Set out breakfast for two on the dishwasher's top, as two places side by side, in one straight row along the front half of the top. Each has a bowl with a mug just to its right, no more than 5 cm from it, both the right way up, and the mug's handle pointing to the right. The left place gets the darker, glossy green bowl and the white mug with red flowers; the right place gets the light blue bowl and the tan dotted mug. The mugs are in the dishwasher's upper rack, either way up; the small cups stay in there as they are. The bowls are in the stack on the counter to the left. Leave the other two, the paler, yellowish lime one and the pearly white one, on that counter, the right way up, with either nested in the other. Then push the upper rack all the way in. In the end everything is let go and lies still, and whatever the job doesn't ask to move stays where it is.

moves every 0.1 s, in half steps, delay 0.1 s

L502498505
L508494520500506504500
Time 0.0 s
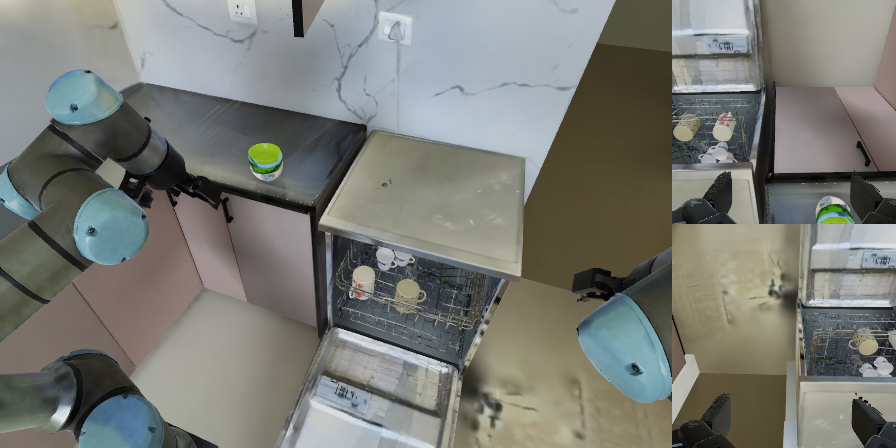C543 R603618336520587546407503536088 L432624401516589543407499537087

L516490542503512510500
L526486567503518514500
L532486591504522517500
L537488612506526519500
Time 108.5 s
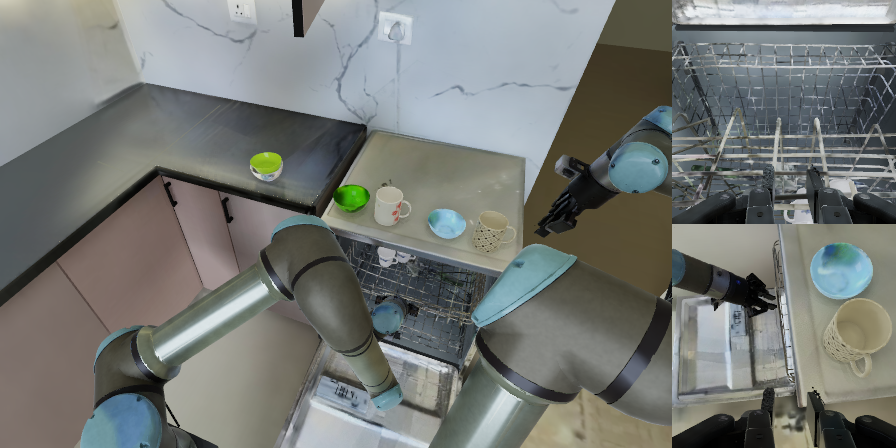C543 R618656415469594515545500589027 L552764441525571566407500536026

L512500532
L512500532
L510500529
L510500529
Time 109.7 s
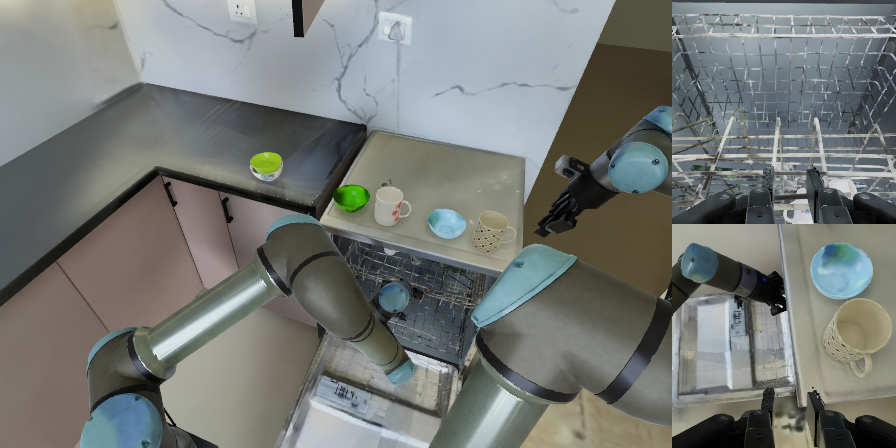C543 R618656415469594515545500589027 L558764456525571566407500536026

L506500513
L505500510
L502500505
hold
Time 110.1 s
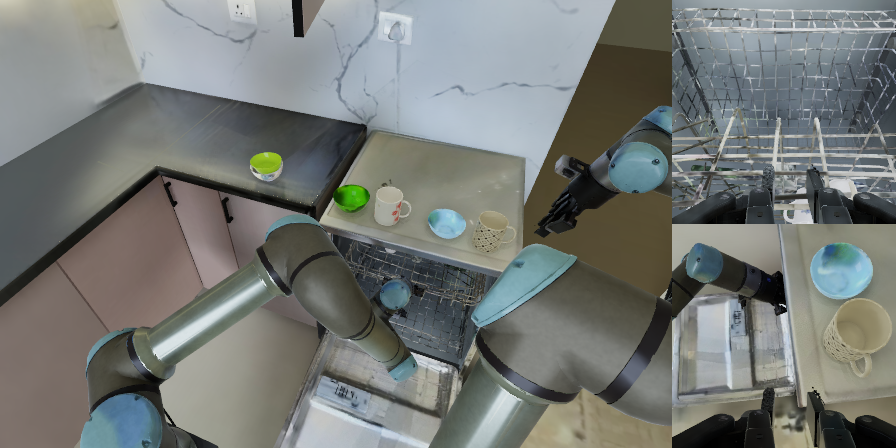C543 R618656415469594515545500589027 L558764457525571566407500536026

L496498492
L493496485
L491492478500500500540
L496484477500500500540
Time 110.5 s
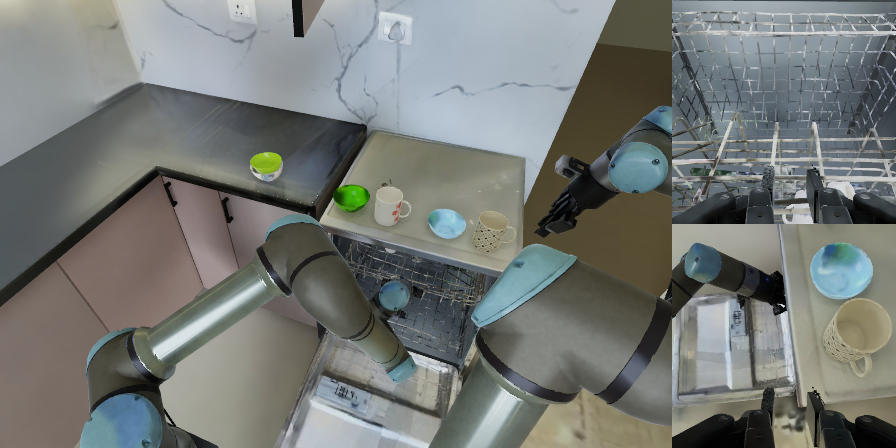C543 R618656415469594515545500589027 L557764455525571566407500536027

L497488486500500500540
L496484483500500500540
L494482481500500500534
L492478476500500500521
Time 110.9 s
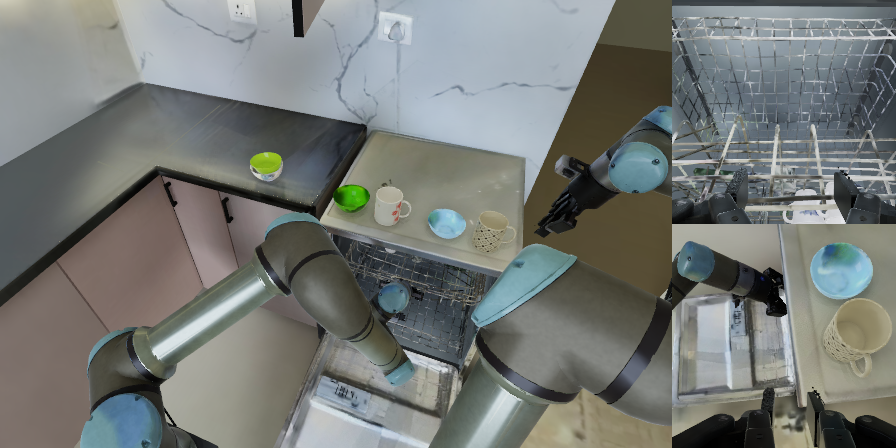C543 R618656415469594515545500589027 L556762452525571566407500536079

L494478476501500498508
L493480478
L496480477
L495480479
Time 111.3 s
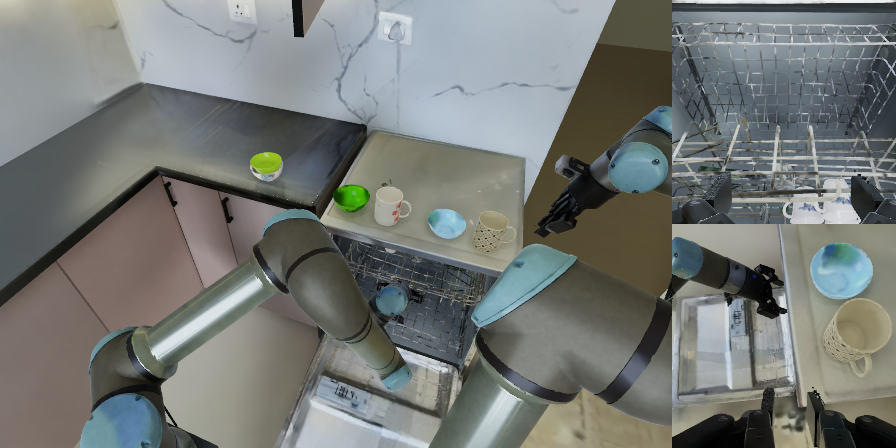C543 R618656415469594515545500589027 L555759448525571566407500536087

L494480476
L495484485
L500490494
L502494501
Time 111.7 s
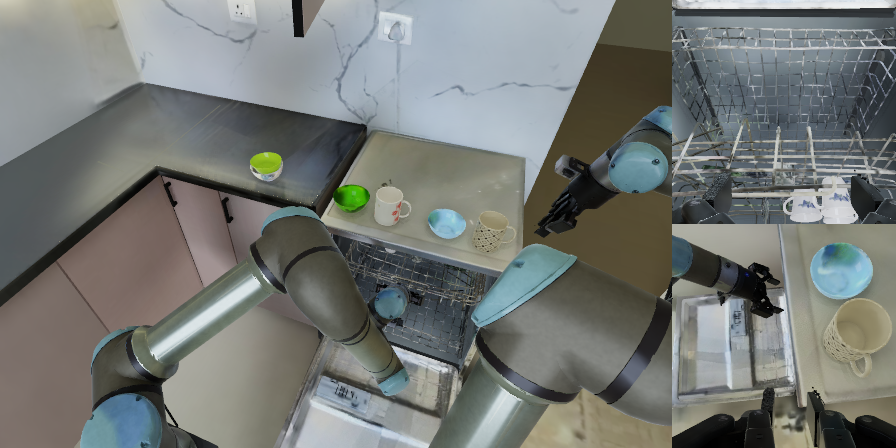C543 R618656415469594515545500589027 L554757445525571566407500536087

L502496501
hold
L502496501
L502496501
L502496501
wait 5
